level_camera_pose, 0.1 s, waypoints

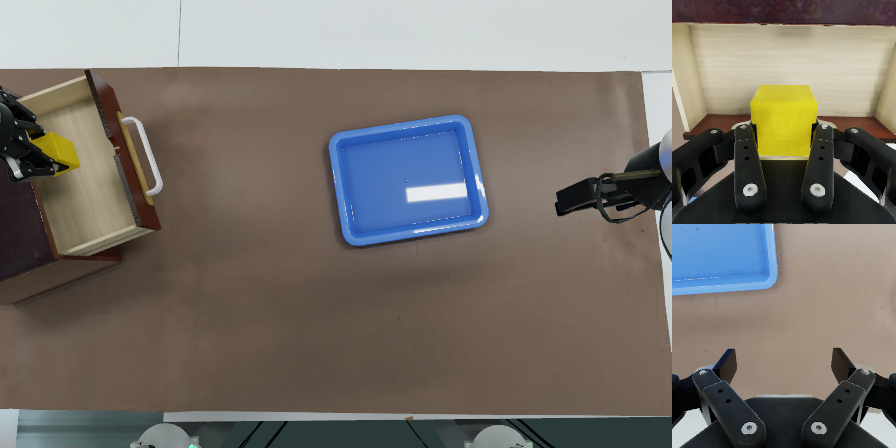R 372 533 86, -2 99 -12, 100 3 8, 88. L -467 589 185, 1 100 0, -38 1 92, 44. Camera 838, 0 99 11, 100 0 0
R593633271498599488600503508088 L383647296501600500462501592044

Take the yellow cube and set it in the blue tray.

R577631269491599489599509507083 L392645290508600501465502594004
